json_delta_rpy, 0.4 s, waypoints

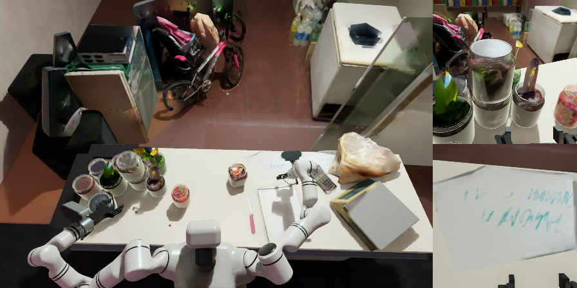R 480 -406 51, 30 4 -95, 14 -99 0, 61. L 237 413 238, 75 -33 -58, -38 -93 5, 62. Camera -149 -31 1302, 56 0 -83, 2 -100 1

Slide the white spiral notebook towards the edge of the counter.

{"right": {"position": {"x": 1.2, "y": 1.7, "z": -8.1}, "rotation": {"roll": 0.1, "pitch": -0.1, "yaw": 0.0}, "grip": 1.00}}
